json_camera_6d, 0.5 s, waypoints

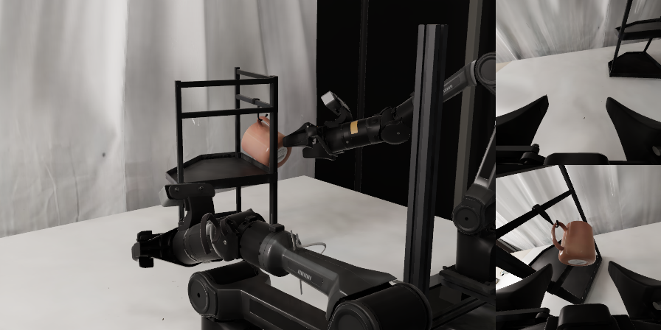R 114 -42 1415, -87 19 45, 49 21 85, 100. L -133 138 1027, -55 21 81, 83 1 56, 100. Camera 520, 0 -97 -24
{"right": {"position": [0.114, -0.042, 1.415], "rotation": [-0.068, -0.959, 0.275, 0.488, 0.209, 0.848], "gripper": 0.100}, "left": {"position": [-0.133, 0.138, 1.027], "rotation": [-0.108, -0.978, 0.178, 0.826, 0.011, 0.564], "gripper": 0.100}}

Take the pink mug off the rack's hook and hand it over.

{"right": {"position": [0.060, -0.038, 1.440], "rotation": [-0.066, -0.965, 0.255, 0.486, 0.192, 0.853], "gripper": 0.100}, "left": {"position": [-0.133, 0.138, 1.027], "rotation": [-0.108, -0.978, 0.178, 0.826, 0.011, 0.564], "gripper": 0.100}}
